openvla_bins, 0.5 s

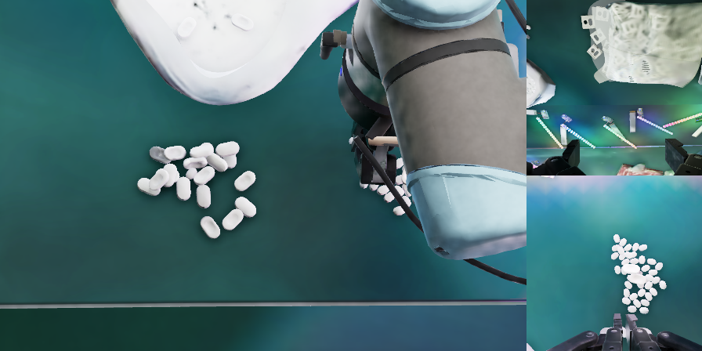R 90 -34 794, -3 28 96, -5 96 -28, 8. L -352 -175 403, -8 -22 97, -100 -2 -8, 87. Camera 790, 9 -26 -96

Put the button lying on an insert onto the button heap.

137 127 133 127 124 127 1 128 128 128 128 128 128 254
